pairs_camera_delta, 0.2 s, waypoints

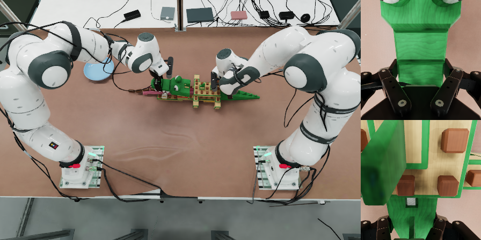R 305 -160 1229, 28 42 86, 7 -91 42, 59. L -115 -208 1190, 11 44 89, -7 90 -44, 75. Camera 1087, -2 -42 -91

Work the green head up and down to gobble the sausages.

R: position x=+26 y=+1 z=-4 rotation rx=+0.0 ry=-0.2 rz=-0.2 grip=-41 | L: position x=+5 y=-6 z=-10 rotation rx=+1.6 ry=-1.5 rz=+0.8 grip=-40
